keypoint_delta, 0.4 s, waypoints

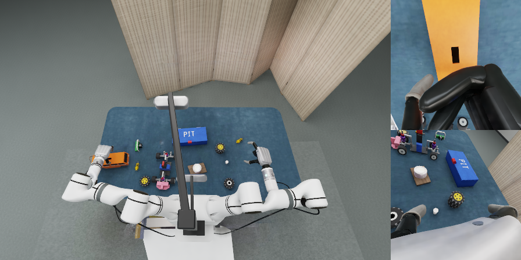R 301 1044 413, -72 55 41, 25 -34 91, 98, tips -5 66 147, -11 154 152, -14 79 81, -30 80 71, -46 83 61. L -579 1166 437, 11 99 4, -4 -3 100, 73, tips 3 75 139, 18 141 150, 18 80 81, 34 81 71, 54 79 71. Camera 1288, -1 88 48, 100 1 0

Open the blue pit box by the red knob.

L667488510488490508442506561t499508494i502489499
